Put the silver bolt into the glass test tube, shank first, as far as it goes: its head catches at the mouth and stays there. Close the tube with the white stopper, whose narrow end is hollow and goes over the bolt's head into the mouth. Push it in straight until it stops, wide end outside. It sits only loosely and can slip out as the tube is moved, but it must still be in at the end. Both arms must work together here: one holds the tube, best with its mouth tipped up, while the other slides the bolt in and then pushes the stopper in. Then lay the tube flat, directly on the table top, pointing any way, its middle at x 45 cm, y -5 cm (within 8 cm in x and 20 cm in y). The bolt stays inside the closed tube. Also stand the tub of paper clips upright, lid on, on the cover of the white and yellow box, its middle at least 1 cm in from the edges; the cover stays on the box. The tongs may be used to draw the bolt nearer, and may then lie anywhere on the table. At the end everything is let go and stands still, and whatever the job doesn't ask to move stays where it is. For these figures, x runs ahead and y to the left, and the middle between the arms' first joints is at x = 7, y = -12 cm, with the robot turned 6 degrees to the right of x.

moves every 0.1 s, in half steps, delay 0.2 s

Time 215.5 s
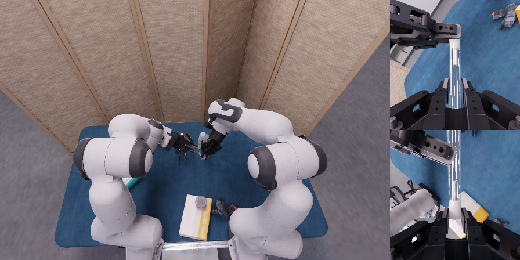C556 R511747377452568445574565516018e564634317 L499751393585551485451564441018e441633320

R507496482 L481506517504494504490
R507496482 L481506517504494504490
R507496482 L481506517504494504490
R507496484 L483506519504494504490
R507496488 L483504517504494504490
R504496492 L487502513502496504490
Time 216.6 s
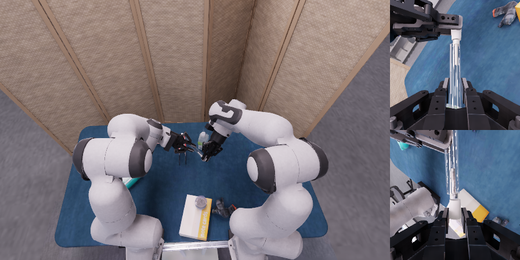C556 R512747374452569446574565517018e563632314 L497752394584552486451564441018e441633320

R498498504 L494504510
R498498504 L494504510
R498498504 L496502508
R498496504 L498502506
R498496504 L498500504
R498498504
R498498504
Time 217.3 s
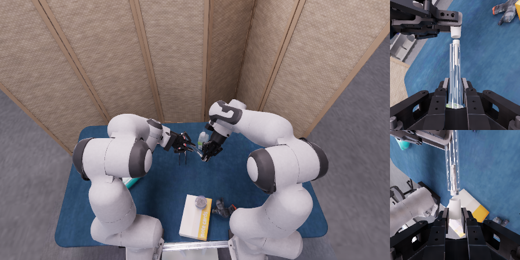C556 R512747374452569446574565517018e563632314 L496752395584553488451564441018e441633320

R498498504
R498498504
R500498504 L500500502
R500500504500498504490 L500500500
R498502504502496504490
R498504504504494506490
R496506506504494506490
R496506506504494504490
R496506506
R496506506
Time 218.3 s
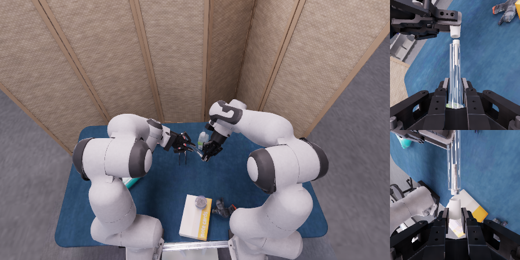C556 R512747375451569446572567520018e563632314 L496752395584553488451564441018e441633320

R496506506
R496506506
R496506506
R496506504
R496504504
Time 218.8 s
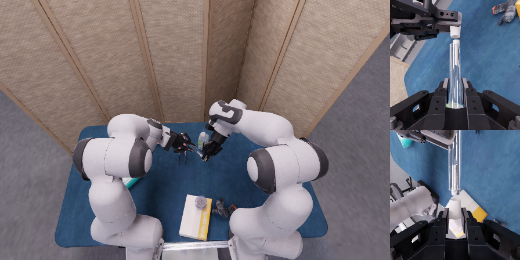C556 R512747375451569446571567521018e563632314 L496752395584553488451564440018e441633320

R496504502
R498502502
R498502504
R498500504
hold
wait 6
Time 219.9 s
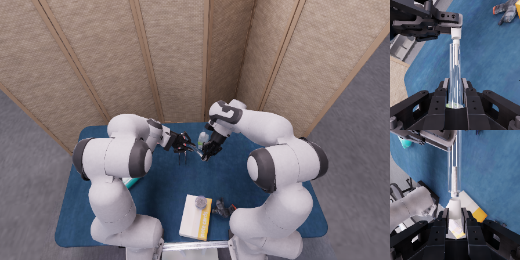C556 R511747375451569446571567521018e564633315 L496752395584553488451564440018e441633320

hold
hold
hold
hold
hold
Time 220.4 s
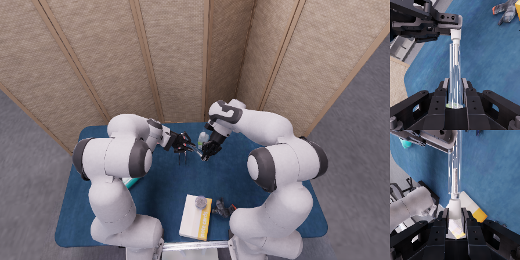C556 R511747376451569446571567522018e564633315 L496752395584553488451564440018e441633320

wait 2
R500500500
R498500500
R498500502
R496502506
R494502508
R494504508
R494504508
R496504506
R496504504
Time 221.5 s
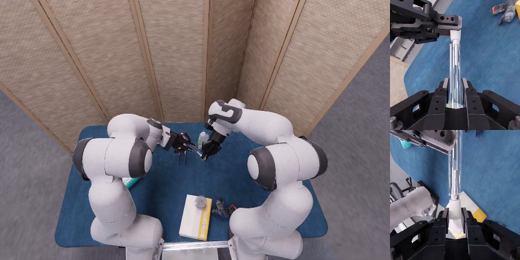C556 R511747376451569446571567522018e564633316 L496752395584553488451563440018e441633320

R496502504
R496502502
R498502502
hold
hold
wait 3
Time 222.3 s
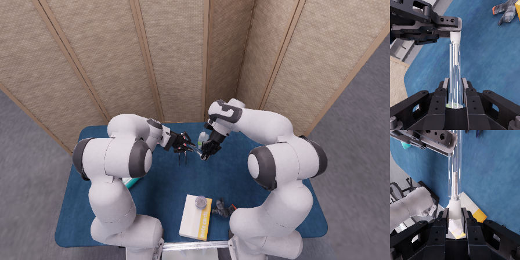C556 R511748377451568446571567522018e564634317 L496752395584553487451563440018e441633320

hold
hold
hold
hold
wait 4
R500500500
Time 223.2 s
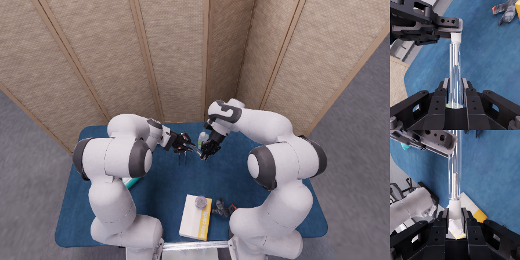C556 R510748377452569446571567522018e564634317 L496752395584553488451563440018e441633320

R500498502
hold
hold
R500498502
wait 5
R500500502
R498500504
R496502506
R492504510
R489504512
R489506514
R491506512
R494504508
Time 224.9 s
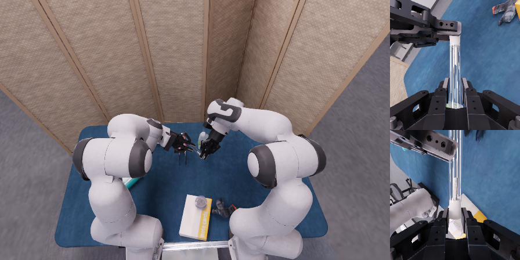C556 R509748378452569446571567522018e564634318 L496752395584553488451563440018e441633320

R496502506
R496502504
R498502504
R498500502
R498500502
R498500502
R498500502
R498500502
R498500502
R498500502
R498500502
R498500502
R498500502500500500520
R498500502500500500520
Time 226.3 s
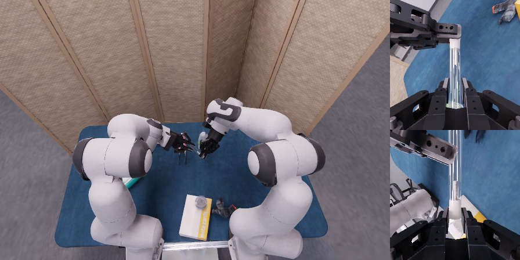C556 R509748379452569446571567521018e565635320 L496752395584554488451563440018e441633320

R498500502500500500520
R498500502500502500512
hold
L496502504
L496502504
